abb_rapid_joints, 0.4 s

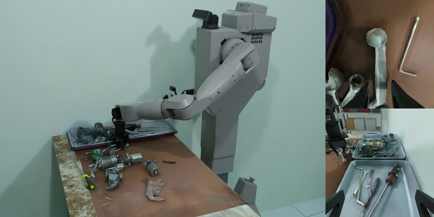R joints 59 13 -8 139 3 -1 16, 280 -242 162, 98 2 -21, 2 -100 0, 89. L joints 62 19 -87 -69 -25 -4 74, 615 -31 21, 1 0 -100, -53 85 -1, 27. Camera 976 1631 868, -33 -88 -34, -94 35 0
T_ROB_R: MoveAbsJ [59.1,12.6,-8.3,139.0,2.8,-1.0,16.0], vmax, fine, tool0;
T_ROB_R: g_MoveTo 89.1;
T_ROB_L: MoveAbsJ [61.6,18.6,-87.5,-69.4,-25.2,-3.7,74.3], vmax, fine, tool0;
T_ROB_L: g_MoveTo 27.1;

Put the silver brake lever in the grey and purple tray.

T_ROB_L: MoveAbsJ [61.4,18.4,-87.6,-69.0,-25.3,-3.9,74.0], vmax, fine, tool0;
T_ROB_L: g_MoveTo 27.9;
